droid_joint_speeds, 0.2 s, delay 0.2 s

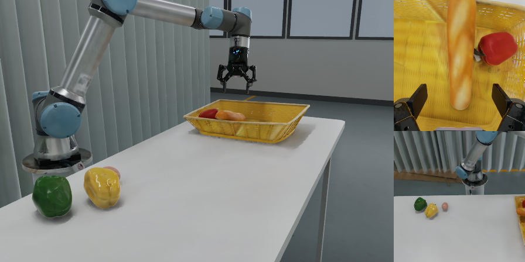R joints 178 -119 -71 -90 79 141, 209 633 141, 17 -19 -97, -79 -61 -2, 87. Camera 1364 -224 393, -83 49 -27, 51 86 0

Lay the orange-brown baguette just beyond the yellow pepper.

[-0.02, -0.01, -0.14, 0.16, 0.00, -0.02, 0.15]
